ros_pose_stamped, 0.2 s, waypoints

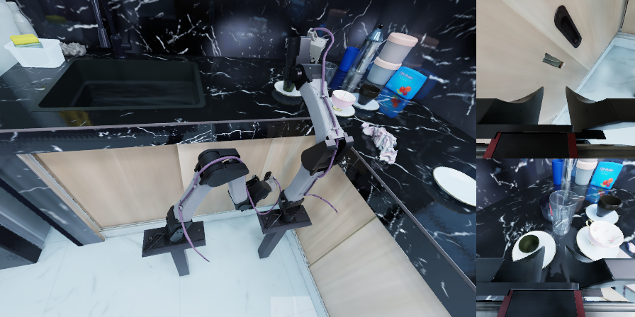R 353 -329 102, 60 -78 -18, -79 -61 0, 45. L 195 -123 -383, 77 -44 -45, -63 -48 -61, 49. Camera -331 150 416, 65 -24 -72, -22 -97 11
right_pose: {position: {x: 0.3529, y: -0.3291, z: 0.1016}, orientation: {x: 0.691, y: -0.338, z: 0.574, w: 0.281}}
right_gripper: {position: 0.0451}
left_pose: {position: {x: 0.1952, y: -0.1230, z: -0.3826}, orientation: {x: -0.686, y: 0.505, z: -0.520, w: 0.061}}
left_gripper: {position: 0.0487}

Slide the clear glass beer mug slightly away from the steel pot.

right_pose: {position: {x: 0.3469, y: -0.3414, z: 0.0988}, orientation: {x: 0.692, y: -0.337, z: 0.566, w: 0.294}}
right_gripper: {position: 0.0450}
left_pose: {position: {x: 0.1952, y: -0.1228, z: -0.3828}, orientation: {x: -0.686, y: 0.506, z: -0.519, w: 0.061}}
left_gripper: {position: 0.0497}
